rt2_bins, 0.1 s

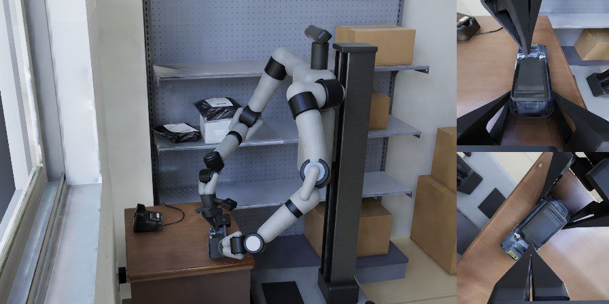R 364 119 51, -21 19 -96, 67 74 0, 0. L 347 193 13, 5 -85 -53, -100 -6 0, 67. Camera 494 1736 935, -10 -93 -34, -99 11 0

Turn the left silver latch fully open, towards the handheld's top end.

0 129 128 126 127 128 128 255 128 128 128 128 128 128 181
